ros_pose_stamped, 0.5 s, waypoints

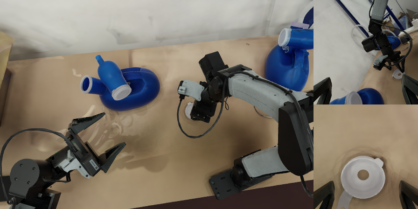R 265 -274 39, 16 20 -97, 77 -64 -1, 83. L 208 24 249, 21 -97 13, -76 -25 -60, 88. Camera 3 1 803, 38 -17 -91, -36 -93 3
right_pose: {position: {x: 0.2645, y: -0.2738, z: 0.0386}, orientation: {x: -0.899, y: -0.419, z: -0.114, w: 0.057}}
right_gripper: {position: 0.0829}
left_pose: {position: {x: 0.2077, y: 0.0241, z: 0.2486}, orientation: {x: 0.355, y: -0.555, z: 0.707, w: 0.259}}
left_gripper: {position: 0.0881}

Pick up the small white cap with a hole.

right_gripper: {position: 0.0840}
left_pose: {position: {x: 0.2056, y: 0.0254, z: 0.2534}, orientation: {x: 0.349, y: -0.550, z: 0.714, w: 0.255}}
left_gripper: {position: 0.0887}
